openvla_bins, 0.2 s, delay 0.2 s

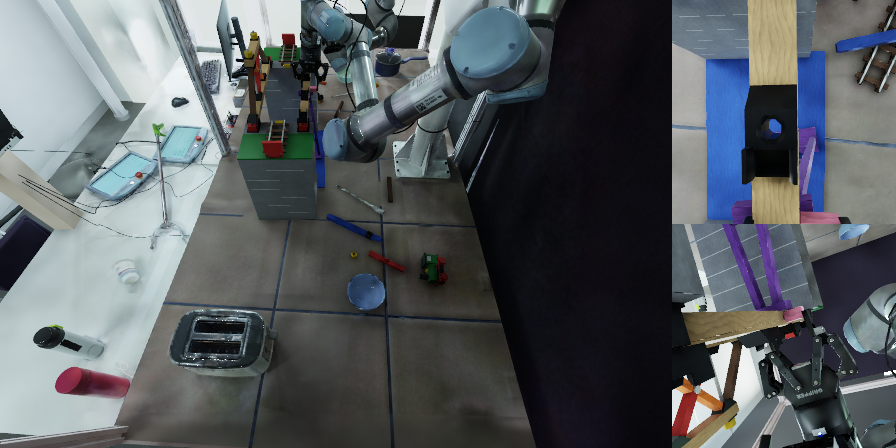R -74 -748 1191, -25 78 -57, 93 4 -36, 44. L -107 -554 1164, -11 57 81, 99 4 10, 57. Camera 1019, 1 -57 -82

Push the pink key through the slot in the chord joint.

128 128 128 128 128 128 128 127 128 128 128 128 128 49
